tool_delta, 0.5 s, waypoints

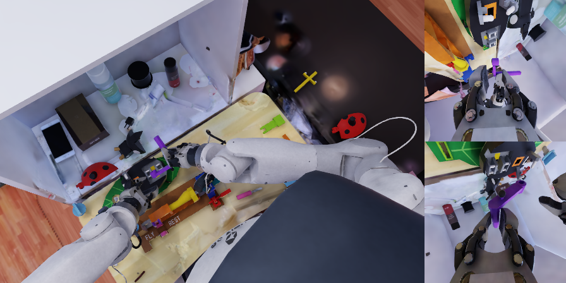R -130 987 272, -73 64 24, -59 -41 -69, 16. L -188 986 182, 18 74 64, -54 -47 70, 28. Camera 1150, 0 95 30, 100 0 0

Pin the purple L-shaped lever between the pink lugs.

R385416410518503566484 L500500500500500500501
